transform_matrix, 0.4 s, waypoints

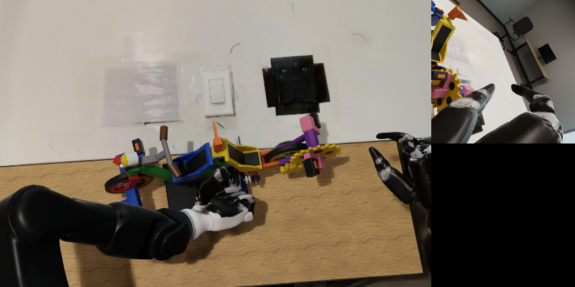R 408 -270 326, 72 68 -15, 49 -34 80, 19, tips 15 90 168, 14 127 188, 6 91 124, -8 97 116, -31 110 118. L 455 -57 146, 89 -45 6, -25 -61 -75, 0, tips -10 105 160, -12 135 166, -3 110 116, 11 112 111, 35 114 109. Camera 139 15 1118, 35 -4 -94, -12 -99 0
right matrix: -0.486 0.494 0.721 0.408 0.652 -0.344 0.676 -0.270 0.582 0.799 -0.155 0.326; gripper: 0.019; thumb: 0.015 0.090 0.168; index: 0.014 0.127 0.188; middle: 0.006 0.091 0.124; ring: -0.008 0.097 0.116; little: -0.031 0.110 0.118
left matrix: -0.377 -0.250 0.892 0.455 -0.656 -0.608 -0.448 -0.057 0.654 -0.753 0.065 0.146; gripper: 0.000; thumb: -0.010 0.105 0.160; index: -0.012 0.135 0.166; middle: -0.003 0.110 0.116; ring: 0.011 0.112 0.111; little: 0.035 0.114 0.109

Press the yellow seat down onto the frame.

right matrix: -0.486 0.494 0.721 0.408 0.652 -0.344 0.675 -0.270 0.581 0.799 -0.155 0.325; gripper: 0.024; index: 0.013 0.126 0.188
left matrix: -0.380 -0.252 0.890 0.456 -0.651 -0.611 -0.451 -0.067 0.658 -0.750 0.069 0.148
